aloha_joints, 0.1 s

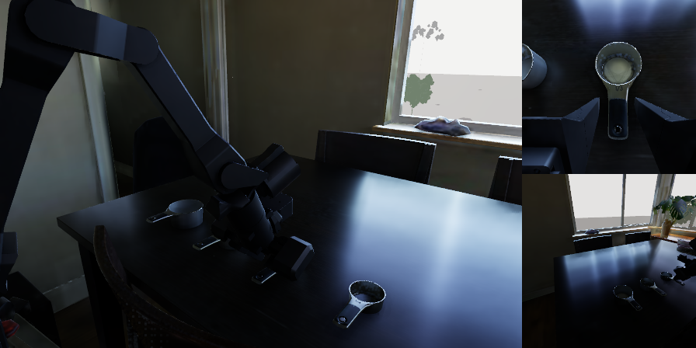R joints -15 115 56 -3 -12 -11, 419 -75 48, 51 7 -86, 0 -100 -8, 42. Camera -13 -424 405, 72 62 -32, 65 -76 0
[-0.259, 2.007, 0.985, -0.046, -0.203, -0.185, 0.48]

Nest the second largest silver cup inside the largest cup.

[-0.254, 1.985, 0.991, -0.074, -0.200, -0.181, 0.49]
